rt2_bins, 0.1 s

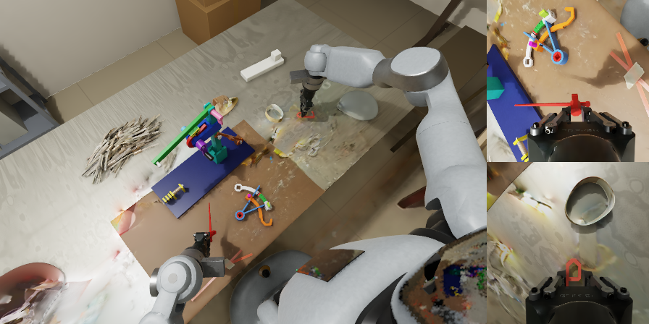R 565 -464 43, -1 -1 -100, 87 -50 0, 25. L 322 145 99, 35 -33 -88, -76 45 -47, 17. Camera 138 129 960, 36 -24 -90, -55 -83 0

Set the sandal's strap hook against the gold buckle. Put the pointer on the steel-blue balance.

0 128 128 128 128 128 128 255 129 123 128 138 125 118 255
